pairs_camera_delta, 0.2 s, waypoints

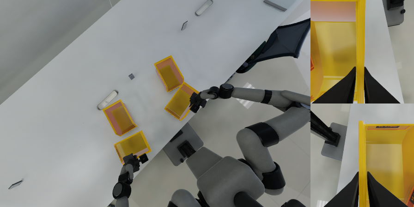R 247 21 809, -29 52 80, -80 -59 8, 13. L -126 354 771, 18 2 98, 44 89 -10, 13. Camera 965, 0 -11 -99

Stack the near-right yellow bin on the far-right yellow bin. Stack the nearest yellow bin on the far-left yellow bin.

R: position x=+6 y=-11 z=-67 rotation rx=+0.9 ry=+0.2 rz=-0.8 grip=-13 | L: position x=-4 y=-4 z=-68 rotation rx=-0.1 ry=+0.3 rz=+0.1 grip=-13
